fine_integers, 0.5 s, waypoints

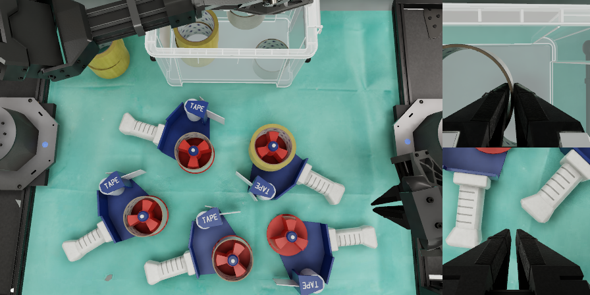R -133 -263 142, -10 48 -87, 98 22 1, 0. L 258 -77 150, 49 -11 -86, -2 -99 11, 2. Camera -133 3 687, 19 1 -98, 1 -100 -1
-13294,-26335,14177,-16903,-21234,-4508,0,25842,-7714,15032,29265,161,7748,234

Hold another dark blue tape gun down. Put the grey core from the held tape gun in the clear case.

-13419,-25821,14836,-16888,-21047,-4563,0,26497,-7419,14654,29268,283,7905,0
